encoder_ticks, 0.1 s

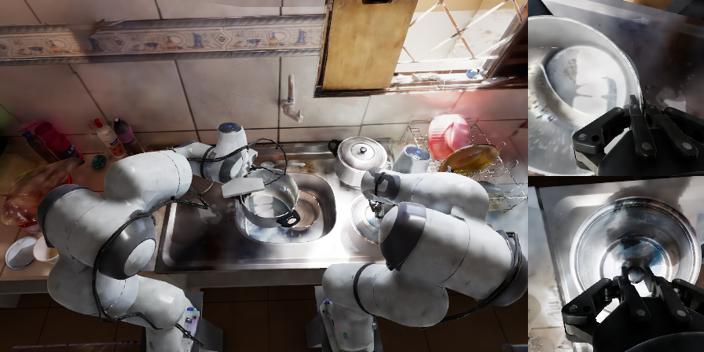R joints -10 -14 -20 -160 -10 140 -16, 302 -473 117, -11 1 -99, 10 100 0, 29. L joints -15 -1 -18 -138 -9 127 -38, 365 49 161, -19 -3 -98, -18 98 1, 7. Camera -148 -33 1152, 53 -1 -85, -4 -100 -2
1932,1887,1826,227,1930,3644,1866,29,1881,2031,1848,481,1949,3498,1617,7

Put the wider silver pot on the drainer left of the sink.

1951,2021,1818,232,1972,3751,1837,0,1936,1929,1918,380,1928,3502,1734,0
